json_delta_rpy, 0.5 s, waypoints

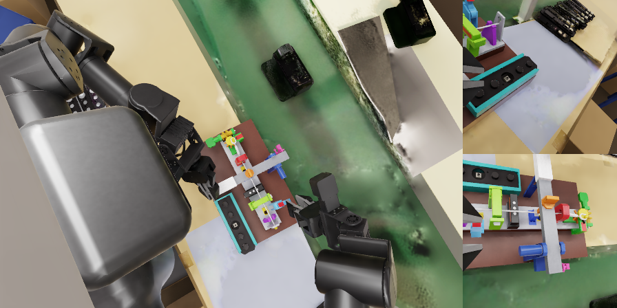R 343 -149 218, -16 47 -87, 98 -4 -20, 25. L 158 -18 191, 3 -72 -69, -70 48 -53, 9. Camera 192 -67 973, 8 16 -98, 88 -48 0

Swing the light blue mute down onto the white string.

{"right": {"position": {"x": -0.1, "y": 0.1, "z": 0.0}, "rotation": {"roll": 0.0, "pitch": 0.0, "yaw": 0.1}}, "left": {"position": {"x": -0.1, "y": 0.1, "z": -14.0}, "rotation": {"roll": 0.0, "pitch": -0.1, "yaw": 0.0}, "grip": 0.07}}
